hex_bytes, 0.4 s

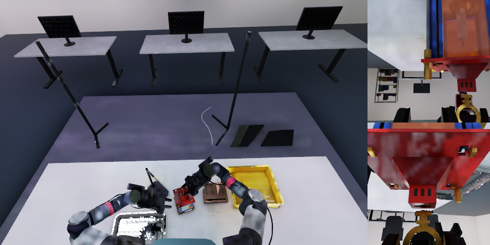R -31 1109 454, -69 69 -22, 31 1 -95, 37. L -121 1127 381, 83 56 4, -5 1 100, 25. Camera 1337, -2 73 69, 100 3 0

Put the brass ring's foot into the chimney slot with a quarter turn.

820806825800800800FFF800800800800800800749
